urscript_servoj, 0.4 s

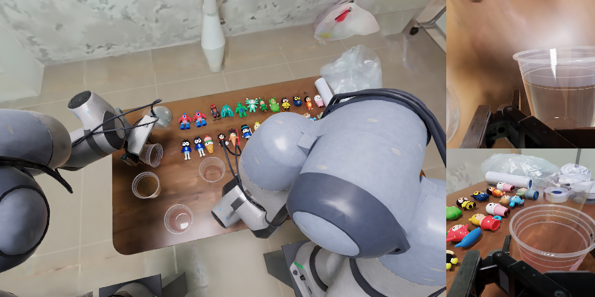R joints 28 25 13 -152 -80 98 -3, 359 -299 70, 49 -84 -23, -86 -51 0, 87. L joints -2 23 -4 -129 -19 147 -52, 507 214 26, -10 -20 -97, -88 47 -1, 81. Camera 119 -12 852, 39 -8 -92, -21 -98 0
servoj([0.4889, 0.4322, 0.2256, -2.6505, -1.3992, 1.7146, -0.0493]) # right
rq_move(2) # right
servoj([-0.0391, 0.3979, -0.0729, -2.2596, -0.3273, 2.5597, -0.8994]) # left
rq_move(19) # left

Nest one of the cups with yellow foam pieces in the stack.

servoj([0.5484, 0.3555, 0.3262, -2.6288, -1.1851, 1.6760, -0.0962]) # right
rq_move(0) # right
servoj([-0.0886, 0.3646, -0.0756, -2.3084, -0.3091, 2.5864, -0.9480]) # left
rq_move(17) # left
